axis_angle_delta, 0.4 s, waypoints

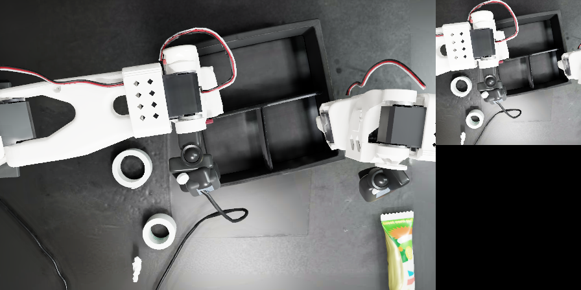R 18 -79 45, 0 2 -100, 22 -98 -2, 11. L 45 69 39, 0 0 -100, -23 97 0, 9. Camera 36 62 522, -10 -3 -99, 1 -100 3

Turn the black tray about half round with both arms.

right position: 1.5 -0.5 -0.7; rotation: 0.04 -0.01 1.00 15.8; gripper: 0.0
left position: -3.4 -0.4 -0.3; rotation: 0.04 -0.02 1.00 15.1; gripper: 0.0
